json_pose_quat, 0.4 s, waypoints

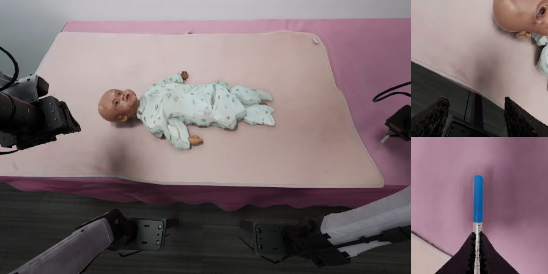R 308 -571 52, 16 -25 -96, -79 -62 3, 6. L 219 339 205, 23 11 -97, 45 -89 0, 56. Camera 57 2 552, 41 3 -91, 3 -100 -2
{"right": {"position": [0.308, -0.571, 0.052], "rotation": [0.078, 0.890, -0.431, 0.128], "gripper": 0.006}, "left": {"position": [0.219, 0.339, 0.205], "rotation": [0.030, -0.965, -0.230, -0.124], "gripper": 0.056}}

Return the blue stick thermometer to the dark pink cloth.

{"right": {"position": [0.322, -0.620, 0.027], "rotation": [0.080, 0.889, -0.419, 0.168], "gripper": 0.000}, "left": {"position": [0.219, 0.339, 0.204]}}
